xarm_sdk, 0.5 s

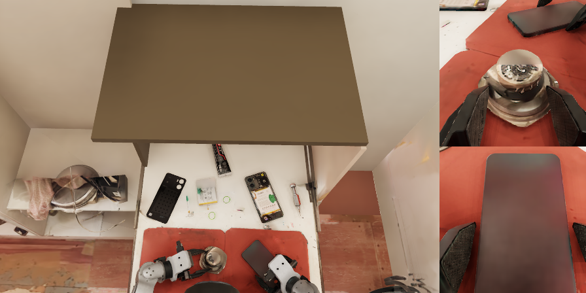R 197 -150 13, 54 51 -67, 68 -73 -1, 82. L 209 34 30, 29 -88 -37, -95 -31 0, 47. Camera 19 -3 1126, 46 0 -89, 1 -100 1
right.set_servo_cartesian([197.1, -150.1, 13.5, -179.6, -48.0, 42.7])
right.set_gripper_position(850)
left.set_servo_cartesian([209.1, 33.5, 30.4, 180.0, -68.0, -71.7])
left.set_gripper_position(486)

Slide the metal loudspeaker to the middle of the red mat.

right.set_servo_cartesian([197.0, -150.1, 13.6, -179.5, -47.9, 42.6])
left.set_servo_cartesian([206.7, 15.8, 28.9, 178.0, -67.6, -71.6])
left.set_gripper_position(478)
